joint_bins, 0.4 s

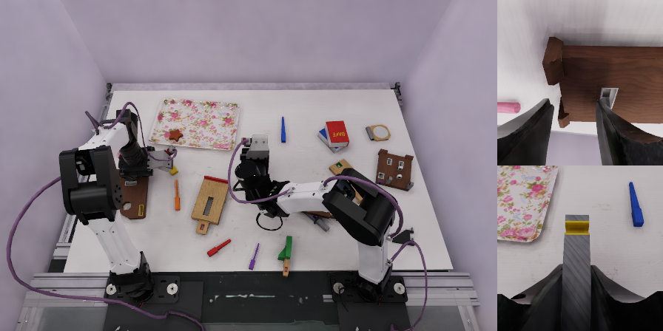R joints 55 110 57 31 52 20, 372 3 103, 97 1 -23, 1 -100 -2, 18. L joints 8 109 74 -51 0 93, 355 392 35, 8 1 -100, -99 -8 -8, 44. Camera -189 24 952, 53 -1 -85, 0 -100 0

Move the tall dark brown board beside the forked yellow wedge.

129 128 128 128 128 128 0 128 126 125 130 128 128 131
